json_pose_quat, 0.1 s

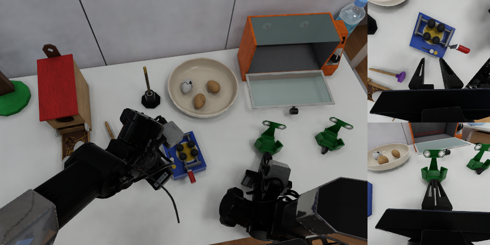R 259 -199 38, 88 -41 -24, -43 -90 -2, 8. L 282 62 76, 24 -41 -88, -86 -51 0, 37. Camera 82 49 673, 44 -8 -89, -18 -98 0
{"right": {"position": [0.259, -0.199, 0.038], "rotation": [0.129, 0.765, -0.180, 0.605], "gripper": 0.008}, "left": {"position": [0.282, 0.062, 0.076], "rotation": [0.121, 0.844, -0.477, 0.210], "gripper": 0.037}}

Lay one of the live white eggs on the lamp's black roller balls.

{"right": {"position": [0.257, -0.200, 0.027], "rotation": [0.137, 0.764, -0.173, 0.606], "gripper": 0.000}, "left": {"position": [0.290, 0.125, 0.090], "rotation": [0.092, 0.894, -0.367, 0.241], "gripper": 0.048}}
